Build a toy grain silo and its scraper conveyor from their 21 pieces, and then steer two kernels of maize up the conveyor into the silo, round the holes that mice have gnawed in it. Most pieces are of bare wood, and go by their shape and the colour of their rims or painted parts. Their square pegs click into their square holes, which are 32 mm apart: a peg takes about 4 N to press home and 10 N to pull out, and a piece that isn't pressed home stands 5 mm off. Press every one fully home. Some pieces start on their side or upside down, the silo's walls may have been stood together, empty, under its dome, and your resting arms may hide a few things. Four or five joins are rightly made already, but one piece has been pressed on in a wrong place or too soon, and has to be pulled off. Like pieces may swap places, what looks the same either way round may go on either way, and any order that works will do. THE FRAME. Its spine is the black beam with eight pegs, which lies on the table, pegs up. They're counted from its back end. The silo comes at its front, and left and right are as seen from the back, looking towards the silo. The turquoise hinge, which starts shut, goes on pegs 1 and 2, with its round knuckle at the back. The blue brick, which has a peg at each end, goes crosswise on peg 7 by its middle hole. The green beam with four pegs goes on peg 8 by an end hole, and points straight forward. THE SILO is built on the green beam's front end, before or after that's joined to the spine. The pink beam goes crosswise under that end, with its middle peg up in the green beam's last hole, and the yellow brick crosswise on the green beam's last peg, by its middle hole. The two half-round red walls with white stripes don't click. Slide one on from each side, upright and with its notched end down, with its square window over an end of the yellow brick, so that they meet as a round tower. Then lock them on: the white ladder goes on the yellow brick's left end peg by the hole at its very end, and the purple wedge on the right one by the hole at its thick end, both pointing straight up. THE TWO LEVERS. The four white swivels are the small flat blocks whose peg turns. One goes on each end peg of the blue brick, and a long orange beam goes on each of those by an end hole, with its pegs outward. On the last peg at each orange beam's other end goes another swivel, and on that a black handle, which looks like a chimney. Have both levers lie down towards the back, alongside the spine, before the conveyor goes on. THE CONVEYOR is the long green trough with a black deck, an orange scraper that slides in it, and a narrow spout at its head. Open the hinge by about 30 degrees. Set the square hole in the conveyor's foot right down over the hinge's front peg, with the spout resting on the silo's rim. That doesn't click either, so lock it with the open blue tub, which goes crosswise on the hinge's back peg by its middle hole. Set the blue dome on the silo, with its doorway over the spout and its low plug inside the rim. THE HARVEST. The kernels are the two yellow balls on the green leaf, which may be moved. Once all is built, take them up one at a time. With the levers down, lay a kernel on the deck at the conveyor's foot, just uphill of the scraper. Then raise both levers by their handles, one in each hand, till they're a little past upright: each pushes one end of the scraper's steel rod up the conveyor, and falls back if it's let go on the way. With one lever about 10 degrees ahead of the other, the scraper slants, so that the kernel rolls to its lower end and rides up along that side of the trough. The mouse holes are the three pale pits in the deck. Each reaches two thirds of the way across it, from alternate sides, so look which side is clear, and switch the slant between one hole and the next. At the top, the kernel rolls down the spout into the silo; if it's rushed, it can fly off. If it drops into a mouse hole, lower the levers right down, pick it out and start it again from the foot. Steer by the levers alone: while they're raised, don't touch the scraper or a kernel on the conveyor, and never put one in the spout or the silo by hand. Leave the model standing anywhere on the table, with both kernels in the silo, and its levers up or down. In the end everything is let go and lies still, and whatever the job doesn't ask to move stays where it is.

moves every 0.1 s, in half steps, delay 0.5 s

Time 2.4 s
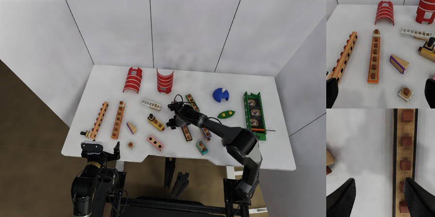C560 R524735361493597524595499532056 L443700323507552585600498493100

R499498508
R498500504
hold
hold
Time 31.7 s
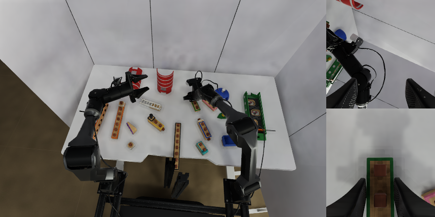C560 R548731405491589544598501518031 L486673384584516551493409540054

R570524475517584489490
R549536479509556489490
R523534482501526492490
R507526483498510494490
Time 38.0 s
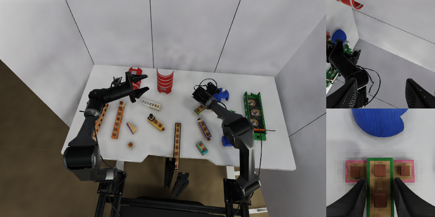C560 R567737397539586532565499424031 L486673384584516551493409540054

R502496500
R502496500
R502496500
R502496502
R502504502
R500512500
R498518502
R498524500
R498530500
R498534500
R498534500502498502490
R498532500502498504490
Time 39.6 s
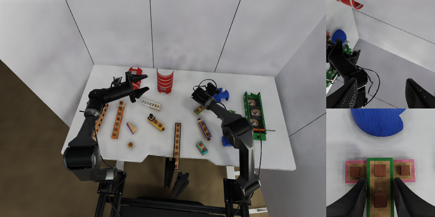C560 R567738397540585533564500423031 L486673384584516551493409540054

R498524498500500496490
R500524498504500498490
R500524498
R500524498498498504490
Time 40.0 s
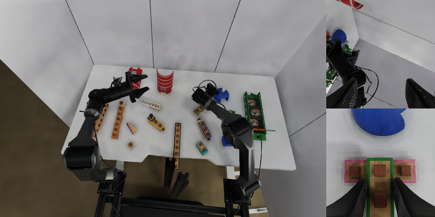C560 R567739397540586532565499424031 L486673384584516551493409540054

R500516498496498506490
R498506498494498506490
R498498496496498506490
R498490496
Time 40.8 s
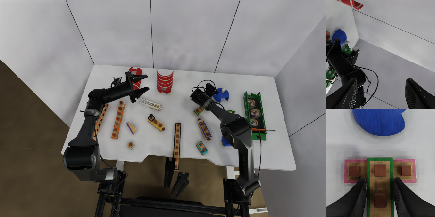C560 R567739396541585533565498424031 L486673384584516551493409540054

R500494502
R500494502
R502494502
R502494504
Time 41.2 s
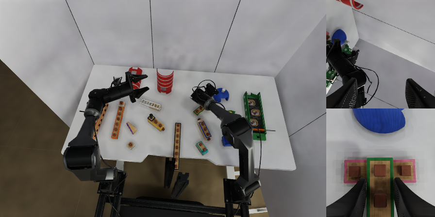C560 R566739396540586532565499424031 L486673384584516551493409540054

R502496504
hold
hold
hold
hold
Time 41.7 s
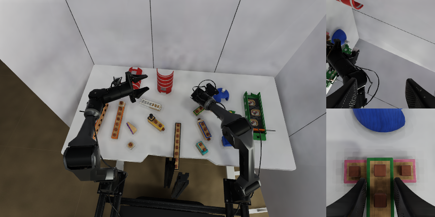C560 R566738396539586532565499424031 L486673384584516551493409540054

R500500500
hold
R500500500500500500525
R500502498498500500525
R500502498498500500521
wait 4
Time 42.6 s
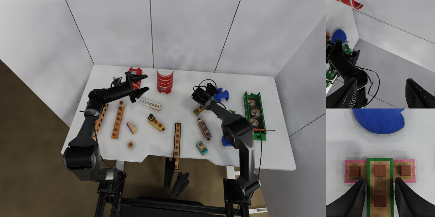C560 R567738396539586533565499424051 L486673384584516551493409540054

R491482491
R485464483
R461460463496500502500
R438464444492500507500
R430496439489500511500
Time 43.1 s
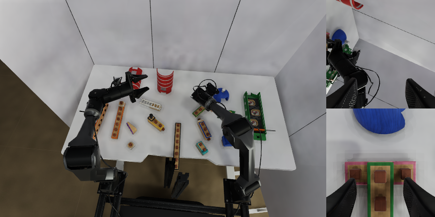C560 R566738396538586532565500424054 L486673384584516551493409540054

R438522442487502513500
R463524462488502507500
R484518475492502503500
R495512486
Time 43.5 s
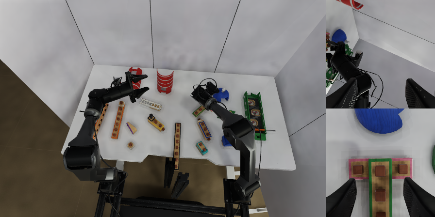C560 R562732393537587532565500424054 L486673384584516551493409540054

R499510488
R501510488
R501510488
R499508490
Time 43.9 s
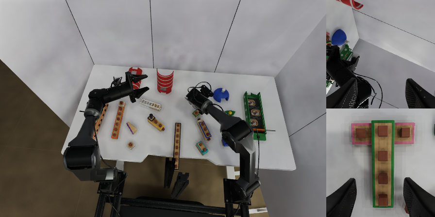C560 R555733387531591528565501424054 L486673384584516551493409540054

R500504494
R500502496
hold
hold
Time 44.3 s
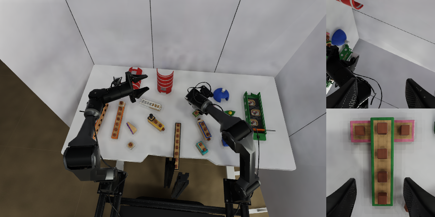C560 R555734387532591527565500424054 L486673384584516551493409540054

hold
hold
hold
R504518506
R509534509
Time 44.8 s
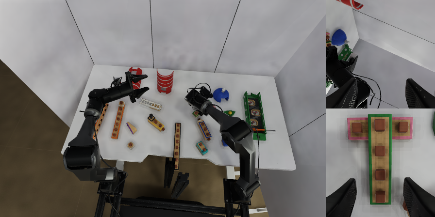C560 R555734386532591527565499424054 L486673384584516551493409540054

R511544515
R512548521
R512538523
R514530523
R509518519
R507510516
R505504514
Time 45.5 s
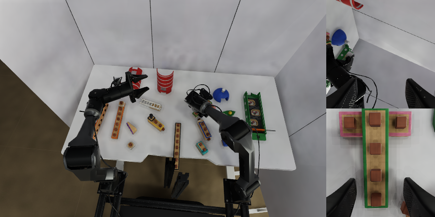C560 R555740385533591525565497424054 L486673384584516551493409540054

R503502512
R505502512502498500460
R505502512502498500460
R503502512502498500460
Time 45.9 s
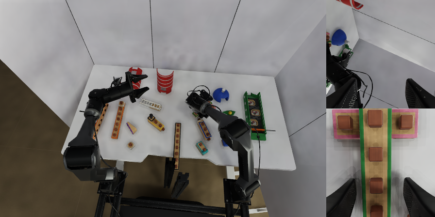C560 R557743386533591525565497424054 L486673384584516551493409540054

R503502510502500500469
R501502508502500500469
R501502508502500500469
R500482504
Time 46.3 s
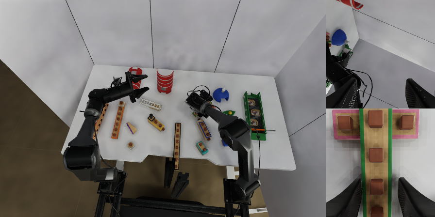C560 R557743387533591525565498424031 L486673384584516551493409540054

R500464502
R467438486494478502490
R432416471488456505490
R392416445480426507490
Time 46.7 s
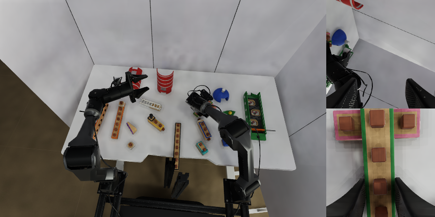C560 R557743388533591526565498424031 L486673384584516551493409540054

R356426426479404510490
R356464416481400509490
R366492417483404509490
R411514438488436507490
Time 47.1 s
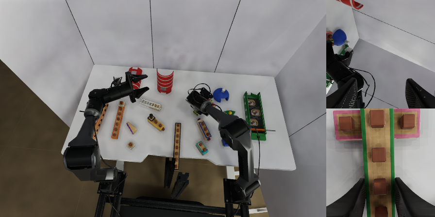C560 R555739389530592527571497430031 L486673384584516551493409540054

R447524460494462506490
R472520474498484504490
R481514481498492504490
R485504485
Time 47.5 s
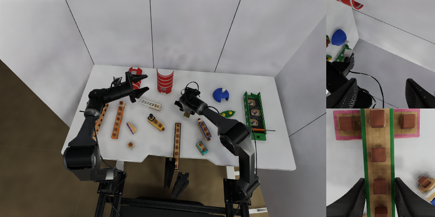C560 R534732378512596527596496474031 L486673384584516551493409540054

R487498487
R489496487
R489496485
R489496485
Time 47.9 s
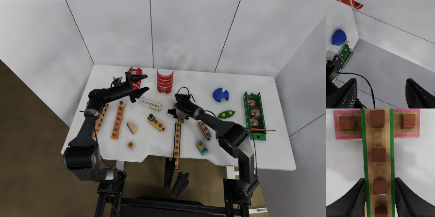C560 R528737374506596526599497489031 L486673384584516551493409540054

R489496485
R491496489
R493494492
R498494496
R500494498
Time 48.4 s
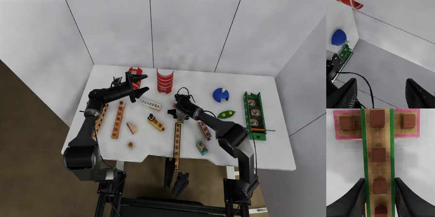C560 R528737374505596526599497490031 L486673384584516551493409540054

R502494500
R502496500
hold
hold
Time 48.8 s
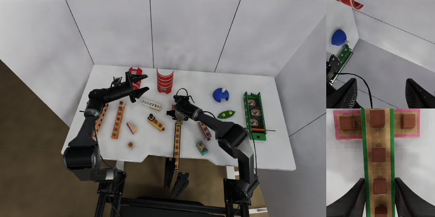C560 R527737372504597525600498491031 L486673384584516551493409540054

hold
R498502494
R495504490
R491504487502502500490
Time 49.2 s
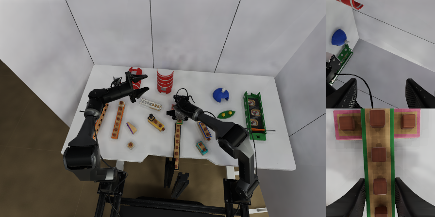C560 R527737372504597526600498491031 L486673384584516551493409540054

R489504487
R491502493
R494500500
R498498506
R499498508
R498498506
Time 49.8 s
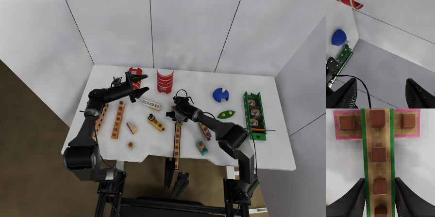C560 R526737370505597525600497491031 L486673384584516551493409540054

R498498506
hold
hold
hold
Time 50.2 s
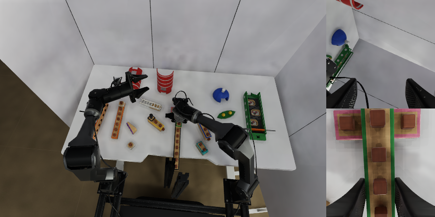C560 R525738369505597525600498491031 L486673384584516551493409540054

hold
R500504500
R500508498
R502512498
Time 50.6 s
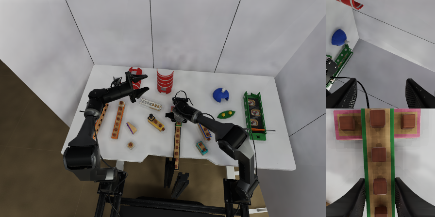C560 R525737370504596526600498491031 L486673384584516551493409540054

R502514498
R502510498
R502508500
R502506500
R502504498
R502504498
R502506500
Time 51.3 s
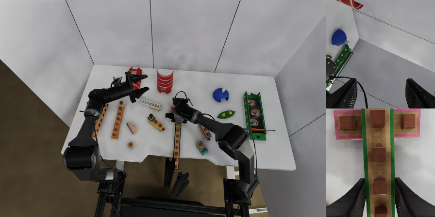C560 R525739370504596527600499491031 L486673384584516551493409540054

R502504500
R502504500
R502504500
R502504500
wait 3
R500510500
R500516500
R500520500498502498490
R500524500
R498528500
R498532502
R500530500500500502490
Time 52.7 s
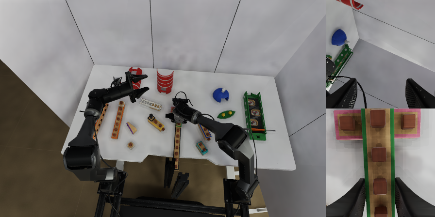C560 R525740370504596526600498491031 L486673384584516551493409540054

R500524500500500506490
R500524498496500502490
R498526496490500499490
R498524498494502494490
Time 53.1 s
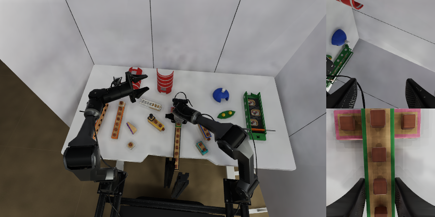C560 R525741370504596527600498490031 L486673384584516551493409540054

R500524498497502492490
R498522496502502496490
R500522498504502500490
R502524498500502502490
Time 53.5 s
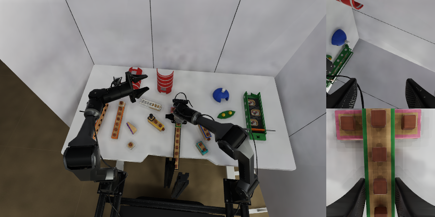C560 R525741370504596527600499491031 L486673384584516551493409540054

R502524498496502502490
R500514498494502500490
R500506496494502500490
R500498496494502500490
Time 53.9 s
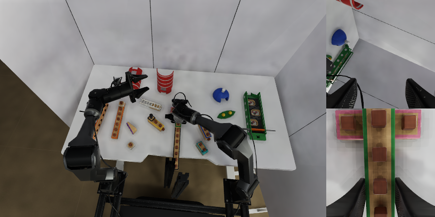C560 R525741370505596529600497491031 L486673384584516551493409540054

R500490496
R500492496
R500494496
R500494496
R500494498
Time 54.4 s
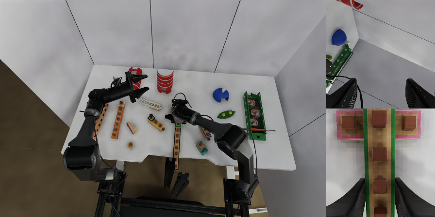C560 R525741370505596529600498491031 L486673384584516551493409540054

R500494498
R500494498
R500496498
hold
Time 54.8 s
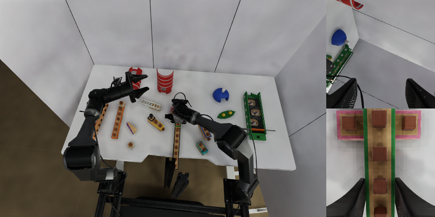C560 R525741370505596528600498491031 L486673384584516551493409540054

hold
hold
hold
hold
R500500500
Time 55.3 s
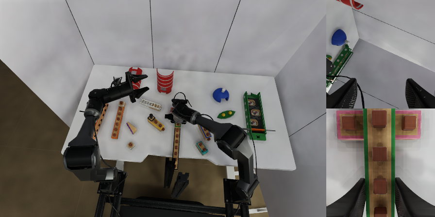C560 R525740369505596526599498490031 L486673384584516551493409540054

R500502498504500500490
R500502498504500500525
R502502498504500500525
R502500500502500500521
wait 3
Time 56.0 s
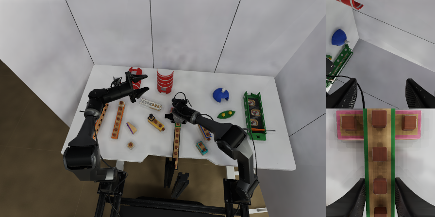C560 R525741369505596526599497490042 L486673384584516551493409540054

hold
L495506482492508507500
L488512465483514513500
R498482496 L514544449458524537500
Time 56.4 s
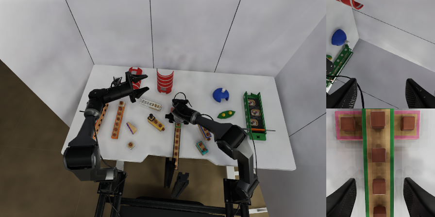C560 R526741369506596526599497490054 L486673384584516551493409540054

R497466490 L544572439438530558500
R505436482500502500500 L552616446427520581500
R512412475 L545652459425506597500
R559408482498514498500 L518680473440492610500
R602416491498522498500 L494690478456486617500
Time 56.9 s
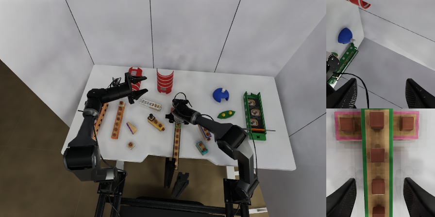C560 R526740370505596527599497490054 L485675381585526545501412548054

R640438492496530498500 L477678488484486621500
R664460491494536496500 L470664494505490622500
R663476481494536496500 L474616504521498599500
R654484471494534496500 L479580510525502574500
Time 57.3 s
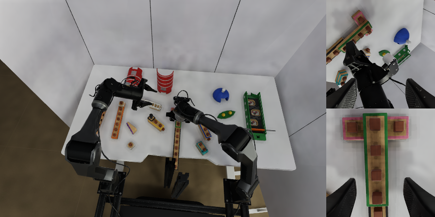C560 R529726368505595530599499486054 L494699371556581515547454576054

R620492470494526498500 L485542509517502543500
R590498474494520498500 L490522507510500521500
R549502481494510498500 L494512504505500510500
R521504486494506500500 L496510500
